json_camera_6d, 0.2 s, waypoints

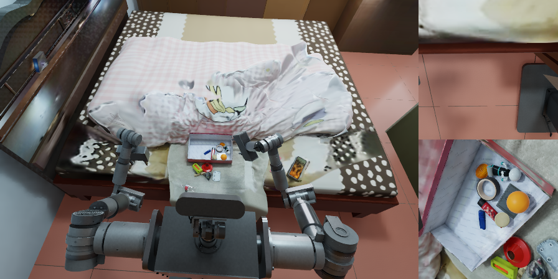R 159 38 1252, -25 2 97, 45 89 9, 80. L -405 136 1272, 0 55 84, 100 5 -3, 80. Camera 1263, 2 -56 -83
{"right": {"position": [0.159, 0.038, 1.252], "rotation": [0.857, -0.459, 0.232, 0.450, 0.888, 0.093], "gripper": 0.080}, "left": {"position": [-0.405, 0.136, 1.272], "rotation": [0.062, -0.835, 0.546, 0.998, 0.053, -0.032], "gripper": 0.080}}

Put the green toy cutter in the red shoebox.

{"right": {"position": [0.202, 0.032, 1.221], "rotation": [0.859, -0.460, 0.224, 0.449, 0.888, 0.100], "gripper": 0.080}, "left": {"position": [-0.405, 0.136, 1.272], "rotation": [0.062, -0.835, 0.546, 0.998, 0.053, -0.032], "gripper": 0.080}}
